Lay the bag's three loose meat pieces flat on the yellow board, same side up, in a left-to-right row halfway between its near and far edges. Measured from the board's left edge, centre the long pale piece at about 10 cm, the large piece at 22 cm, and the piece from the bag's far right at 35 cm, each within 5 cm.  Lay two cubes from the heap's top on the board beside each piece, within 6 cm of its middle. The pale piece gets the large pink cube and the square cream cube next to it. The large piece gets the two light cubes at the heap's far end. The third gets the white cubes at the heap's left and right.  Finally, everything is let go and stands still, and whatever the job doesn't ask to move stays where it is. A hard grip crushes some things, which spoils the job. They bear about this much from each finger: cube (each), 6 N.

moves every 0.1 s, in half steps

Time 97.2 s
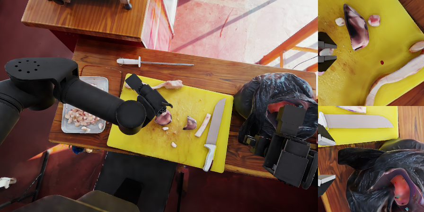C579 R586639244525596515592481467053e590562163 L493669277500600500575500566013e418595279

L504530499
L502530499
L502524499
L501518502
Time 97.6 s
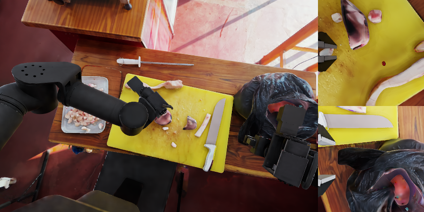C579 R586639244525596515592481467053e590562163 L493675276500600500574500567013e419598277

L501514502
L501514502
L500514500
L500510500
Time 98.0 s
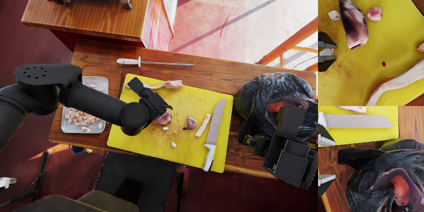C579 R586639244525596515592481467053e590562163 L493677276500600500574500567013e419599276

L502508506
L503506510
L502504508500498500508
L503500503500498500508
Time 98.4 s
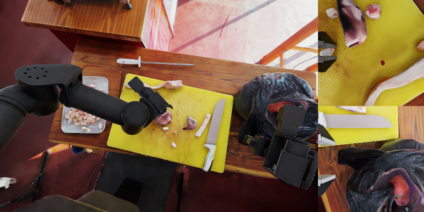C579 R586639244525596515592481467053e590562163 L493678277499600500574501567015e419599276

L503500501500500500506
hold
hold
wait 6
L501472504
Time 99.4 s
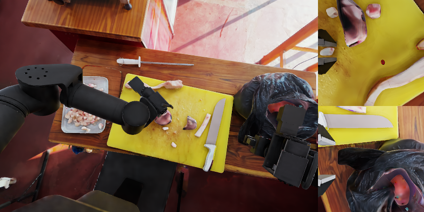C579 R586639244525596515592481467053e590562163 L494677277499600499574501567020e419599277

L502442508
L493434511501510497500
L477442507501520497500
L459468503502530499507
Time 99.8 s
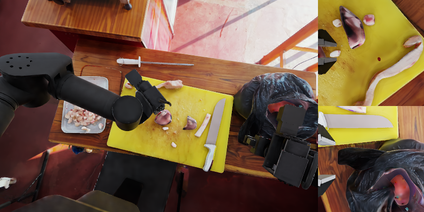C579 R586639244525596515592481467053e590562163 L491666278500600499581500559021e414592281

L451488497502536499507
L445500499500538500505
L449502504500538500500
L450502508502538499500
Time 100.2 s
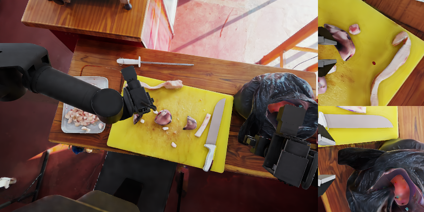C579 R586639244525596515592481467053e590562163 L481666278500600499594500535027e402587283

L449502506502538499500
L449502506502538499500
L449502506502538499500
L449502506501538502500
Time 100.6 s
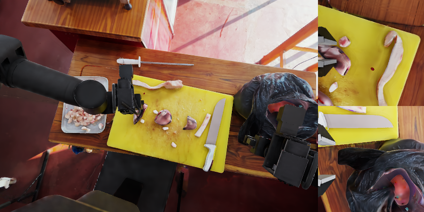C579 R586639244525596515592481467053e590562163 L472666279500600500599500510027e392581284

L449502506501538502500e460462500
L450502508502538499500
L446502509502538499500
L447502507500538500500
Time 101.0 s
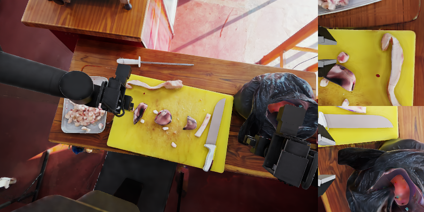C579 R586639244525596515592481467053e590562164 L461667279500600500598500478027e384574284

L450502508500536500500
L449504510501536502500
L448504509501536502500
L448502509502536499500e471488488
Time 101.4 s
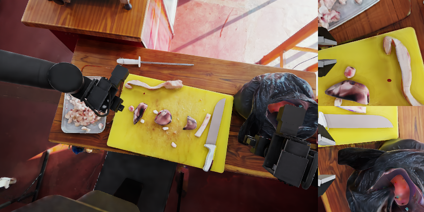C579 R586639244525596515592481467053e590562164 L452667280500600499589500455027e379570283

L448502509502538499500e470490487
L452502507500538500500
L453502509500536500500
L450504508500536500500
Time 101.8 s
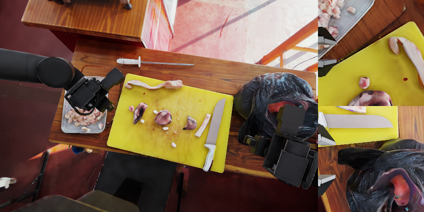C579 R586639244525596515592481467053e590562164 L441668281500600500571500429027e374567280

L449504506501536502500
L453502505501534502500
L463500502500528500500
L470500499500522500500
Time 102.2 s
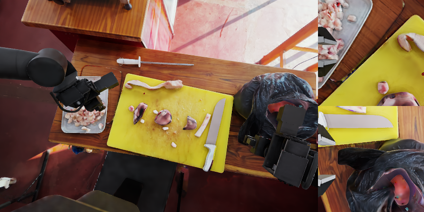C579 R586639244525596515592481467053e590562164 L433668283500600500553500415027e370565279

L483500499500514500500e486506490
L485500499500512500500e489506491
L487502498499512498500
L487502498499512498500
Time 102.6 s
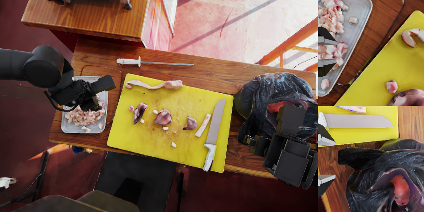C579 R586639244525596515592481467053e590562164 L429668283500600500545500411027e368565277

L487500498500510500500
L487500498498510501500
L489500497498510501500
L489500499500510500500
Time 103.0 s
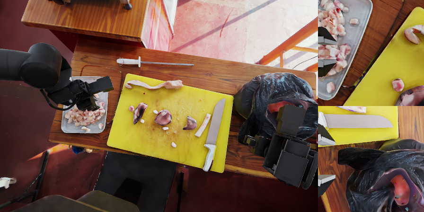C579 R586639244525596515592481467053e590562164 L427668283500600500538500408027e367564277

L493500498
L495502497
L497502497
L497500497
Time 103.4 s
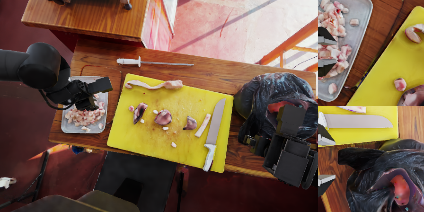C579 R586639244525596515592481467053e590562164 L426668283500600500537500407027e367564276

hold
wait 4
L499522496
L499542490
L498540488
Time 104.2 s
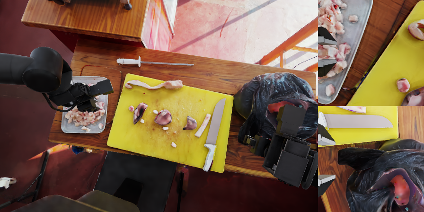C579 R586639244525596515592481467053e590562164 L426673282500600500536500407027e367566276

L498528494
L500520500
L500520500
L501514504
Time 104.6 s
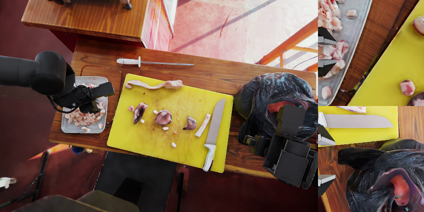C579 R586639244525596515592481467053e590562164 L426677282500600500536500407027e368568277

L502508508
L502502506500498500495
L501502504500498500495
L501502502500498500495
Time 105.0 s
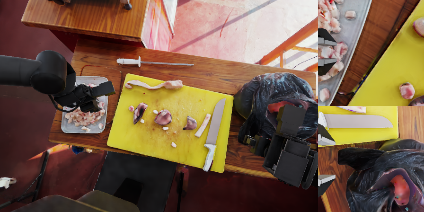C579 R586639244525596515592481467053e590562164 L426677283500600500537500407023e369568277

L503500501500498500495
L502500499500500500495
L502500499500500500495
L502500499500500500495
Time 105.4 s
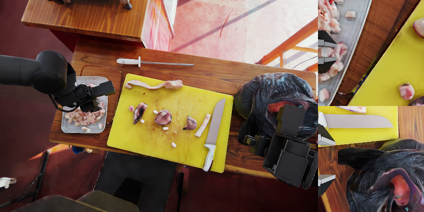C579 R586639244525596515592481467053e590562164 L426677283499600500537500407018e369568277

hold
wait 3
L501498504
L503494510
L502482508
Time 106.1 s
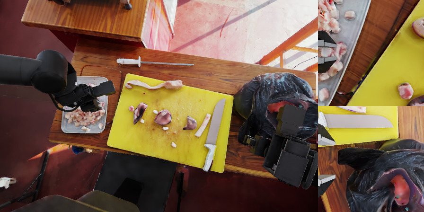C579 R586639244525596515592481467053e590562164 L426677283499600500537500407017e369568277

L502470506
L500452500
L497440497e474484483
L500460500e481494487
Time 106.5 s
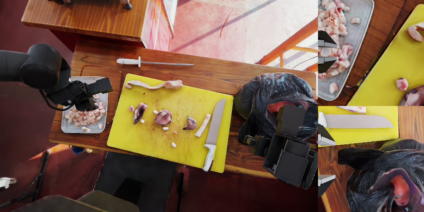C579 R586639244525596515592481467053e590562164 L426669283499600500537500407017e366565276

L503486501
hold
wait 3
L528500495499490498500
L558498492499480496500
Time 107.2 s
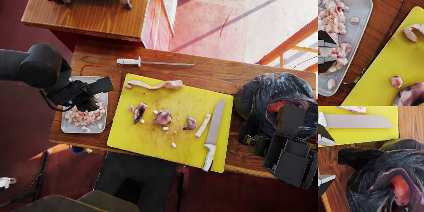C579 R586639244525596515592481467053e590562164 L430667282500600499542499409017e367566277

L571500492498476494500
L569500492499476496500
L569500492499476496500
L571500492499476496500
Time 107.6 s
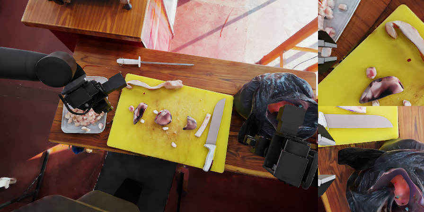C579 R586639244525596515592481467053e590562164 L445666280504600499557497418017e375569281

L568500490499476496500e533530510
L570500490499478496500e532534508
L572500489498476494500
L572500489498476494500
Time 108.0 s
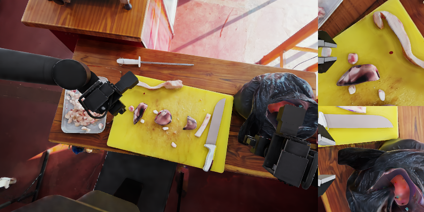C579 R586639244525596515592481467053e590562164 L459666278507600499571494429017e382574283

L570500490499476496500
L570500490499476496500
L570500488498476494500
L570500488497476497500
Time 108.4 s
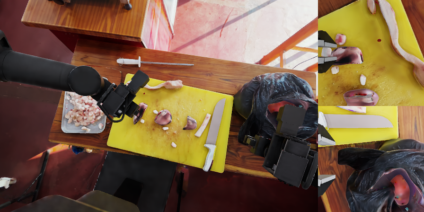C579 R586639244525596515592481467053e590562164 L473666275510600499582491443017e390579284

L570500488497476497500e543542496
L572500489498476494500e542544493
L572500487498476494500
L572498487499476496500
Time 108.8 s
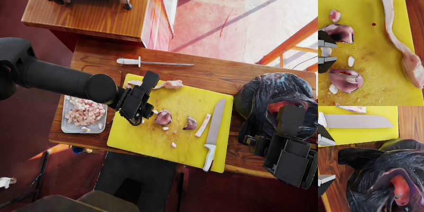C579 R586639244525596515592481467053e590562164 L487665273513599500590488458017e399587283

L572500489499476496500
L572500487496476495500
L572500487496476495500
L570500490499476496500
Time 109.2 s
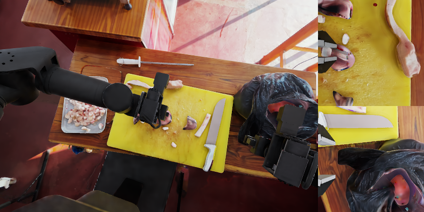C579 R586639244525596515592481467053e590562164 L502665271516599501596485475017e410592281

L572500487499476496500
L572498489499476496500
L570500490499476496500
L570500490499476496500
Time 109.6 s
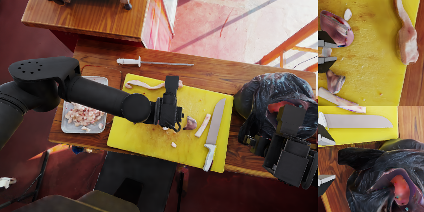C579 R586639244525596515592481467053e590562164 L516665269518598503598482492017e422597278

L561518486499478496500
L548530486499484496500
L529530491499490498500
L514530498
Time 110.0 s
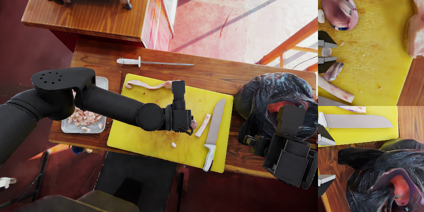C579 R586639244525596515592481467053e590562164 L524669266520598504598480502017e430600273

L504530501
L500530500
L502524499500498500500
L503520501
